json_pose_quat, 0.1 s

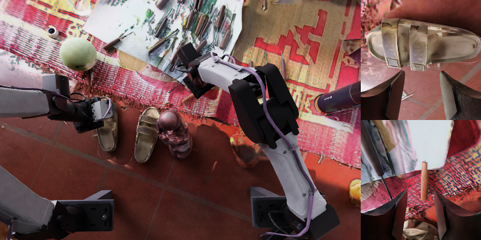R 420 -56 60, 14 -14 -98, -82 -58 -4, 41. L 295 325 108, 5 -33 -94, -98 -18 1, 53. Camera 177 12 835, 15 -1 -99, -2 -100 1
{"right": {"position": [0.420, -0.056, 0.060], "rotation": [0.028, 0.883, -0.459, 0.096], "gripper": 0.041}, "left": {"position": [0.295, 0.325, 0.108], "rotation": [0.114, 0.756, -0.631, 0.128], "gripper": 0.053}}

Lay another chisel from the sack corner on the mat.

{"right": {"gripper": 0.042}, "left": {"position": [0.301, 0.324, 0.104], "rotation": [0.104, 0.750, -0.639, 0.134], "gripper": 0.054}}
